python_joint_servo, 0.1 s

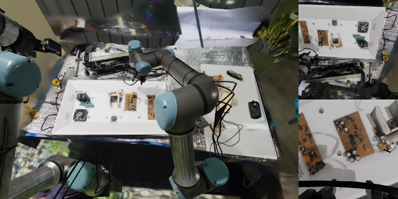R joints 110 -59 81 -112 -90 47, 597 60 128, 0 1 -100, 45 89 1, 58. L joints 73 -118 83 -84 -83 -16, 369 361 593, 49 -2 -87, -1 100 -2, 88. Camera -93 6 1002, 53 -2 -85, -4 -100 0
right.servo_j([1.922, -1.022, 1.409, -1.959, -1.567, 0.816])
right.gripper.move(0.058)
left.servo_j([1.274, -2.064, 1.455, -1.459, -1.443, -0.275])
left.gripper.move(0.088)

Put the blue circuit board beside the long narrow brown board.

right.servo_j([1.733, -1.164, 1.657, -2.064, -1.567, 0.763])
